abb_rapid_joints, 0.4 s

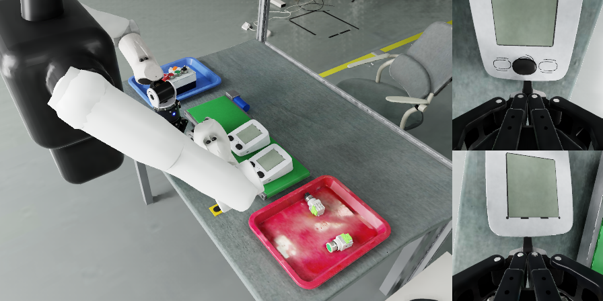R joints -44 -26 86 -99 61 -23 56, 292 -62 38, 12 25 -96, 96 22 18, 0. L joints -54 22 -102 -100 -37 9 -61, 259 89 28, 4 -11 -99, -97 -23 -1, 0. Camera -60 -775 870, 37 62 -69, 86 -52 0
T_ROB_R: MoveAbsJ [-44.1,-26.1,86.1,-99.4,61.2,-22.6,55.5], vmax, fine, tool0;
T_ROB_R: g_MoveTo 0.0;
T_ROB_L: MoveAbsJ [-53.7,21.9,-102.3,-100.3,-36.8,9.0,-61.3], vmax, fine, tool0;
T_ROB_L: g_MoveTo 0.0;

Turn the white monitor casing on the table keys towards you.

T_ROB_R: MoveAbsJ [-47.3,-25.7,88.9,-98.2,69.7,-29.0,47.3], vmax, fine, tool0;
T_ROB_R: g_MoveTo 0.6;
T_ROB_L: MoveAbsJ [-50.0,22.0,-98.2,-101.8,-32.3,17.2,-62.0], vmax, fine, tool0;
